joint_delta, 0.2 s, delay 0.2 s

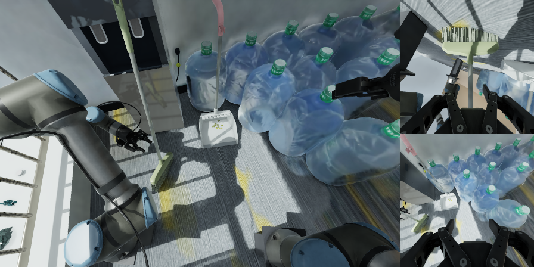R joints -72 -55 -110 -78 83 15, 381 -375 727, 49 1 -87, 2 -100 0, 88. L joints -52 -141 -98 -102 62 -30, 427 328 227, -37 -88 -31, 90 -26 -34, 66. Camera 75 -31 1065, 47 7 -88, 7 -100 -5

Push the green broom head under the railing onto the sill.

L470509432566473489499
